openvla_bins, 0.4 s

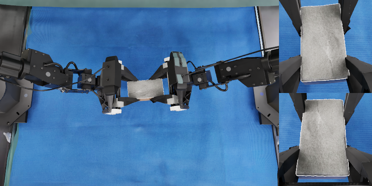R 41 -11 609, -80 20 56, -10 -97 21, 46. L -12 -8 606, 82 12 56, 1 98 -22, 46. Camera 676, 0 -21 -98

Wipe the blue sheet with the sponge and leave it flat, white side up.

128 128 128 126 128 130 113 127 128 129 128 128 129 255
